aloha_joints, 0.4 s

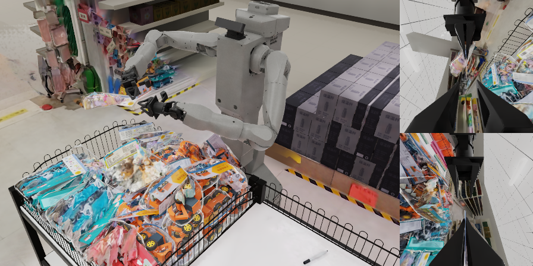R joints -68 -80 78 108 -6 26 7, 607 -252 608, 56 82 -14, 29 -3 96, 1. L joints 49 24 -52 -96 -16 -13 31, 625 -170 602, 27 -96 -12, -29 4 -96, 34. Camera 1569 1067 1482, -62 -55 -56, -67 75 0
[0.860, 0.423, -0.902, -1.676, -0.274, -0.220, 0.539, 0.38, -1.194, -1.396, 1.360, 1.885, -0.110, 0.462, 0.121, 0.01]

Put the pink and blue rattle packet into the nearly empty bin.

[0.860, 0.423, -0.902, -1.676, -0.274, -0.220, 0.539, 0.40, -1.190, -1.395, 1.358, 1.884, -0.116, 0.461, 0.128, 0.00]
